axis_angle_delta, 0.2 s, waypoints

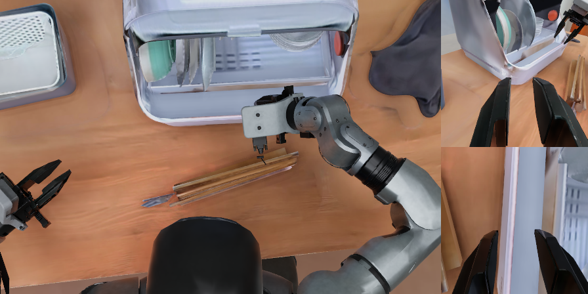R 308 -68 104, 20 50 -84, 95 13 30, 32. L 192 259 163, 69 -71 -10, -71 -70 6, 19. Camera 106 -2 940, 17 0 -99, 3 -100 0

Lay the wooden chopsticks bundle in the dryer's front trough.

right position: -6.5 0.3 -0.9; rotation: 0.32 -0.01 0.95 10.0; gripper: 6.6
left position: 0.0 0.0 0.0; gripper: 1.9
